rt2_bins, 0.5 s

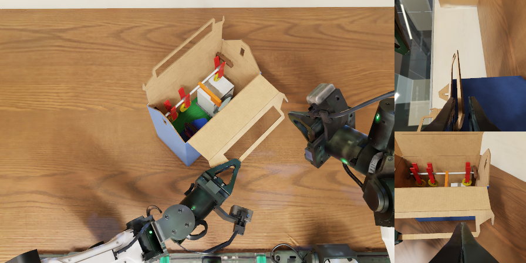R 278 -148 302, 64 58 -51, 67 -74 1, 0. L 208 -42 201, 72 -69 -6, -3 6 -100, 15. Camera 53 36 883, 32 0 -95, 0 -100 0

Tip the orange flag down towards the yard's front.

0 126 128 131 128 125 128 255 137 135 159 82 176 124 212
